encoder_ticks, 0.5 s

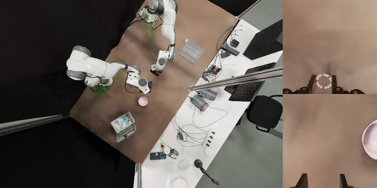R joints 0 -6 22 -139 2 133 -4, 440 -352 194, 0 -1 -100, 39 -92 1, 51. L joints -36 57 -24 -71 26 123 27, 471 -54 33, 0 0 -100, -100 1 0, 26. Camera 500 -452 1294, -2 3 -100, 82 57 0
2048,1977,2294,469,2074,3556,2001,51,1644,2697,1771,1239,2341,3449,2354,26

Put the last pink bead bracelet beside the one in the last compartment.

2048,1977,2294,469,2074,3556,2001,50,1651,2669,1761,1232,2333,3427,2358,0
